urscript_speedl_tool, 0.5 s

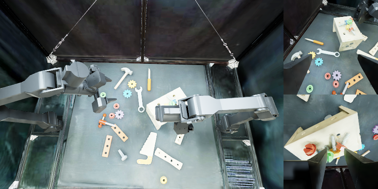R 147 694 192, -14 95 30, -99 -12 -9, 31. L -119 603 259, 73 66 20, 29 -2 -96, 86. Camera 889, 1 93 37, 100 -1 0

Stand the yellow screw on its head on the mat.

speedl(in_tool([0.017, -0.002, 0.010, 0.08, -0.01, -0.31]), a=5) # right
rq_move(173) # right
speedl(in_tool([0.000, 0.000, 0.000, 0.00, 0.00, 0.00]), a=5) # left
rq_move(0) # left
